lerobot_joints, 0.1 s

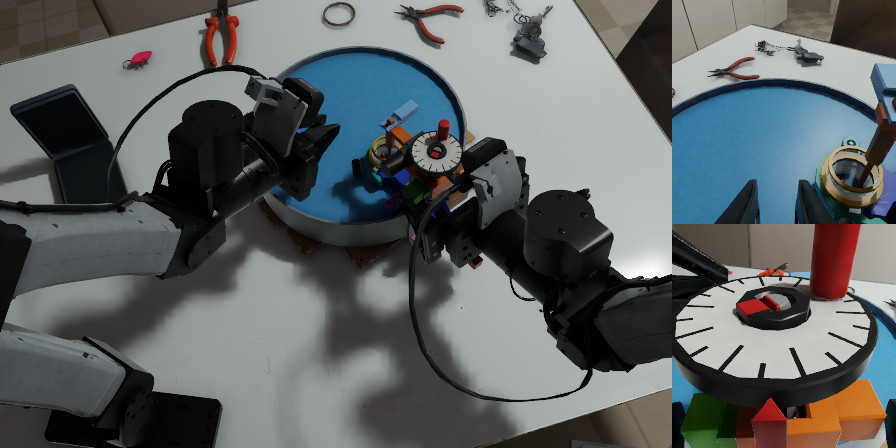R joints 43 91 19 60 -1 0, 289 -30 131, 71 67 -21, 69 -73 0, 97. L joints -24 81 25 38 10 4, 347 114 147, 79 -53 -31, -57 -82 -1, 19. Camera -88 -1 737, 46 12 -88, 13 -99 -7
{"right_j1.pos": 42.8, "right_j2.pos": 91.5, "right_j3.pos": 19.3, "right_j4.pos": 60.2, "right_j5.pos": -0.6, "right_j6.pos": 0.0, "right_grip.pos": 99, "left_j1.pos": -24.2, "left_j2.pos": 81.3, "left_j3.pos": 24.5, "left_j4.pos": 38.5, "left_j5.pos": 9.7, "left_j6.pos": 4.0, "left_grip.pos": 20}

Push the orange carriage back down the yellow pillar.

{"right_j1.pos": 42.6, "right_j2.pos": 91.3, "right_j3.pos": 20.0, "right_j4.pos": 59.8, "right_j5.pos": -1.4, "right_j6.pos": 0.0, "right_grip.pos": 100, "left_j1.pos": -24.2, "left_j2.pos": 81.3, "left_j3.pos": 24.5, "left_j4.pos": 38.5, "left_j5.pos": 9.7, "left_j6.pos": 4.0, "left_grip.pos": 19}
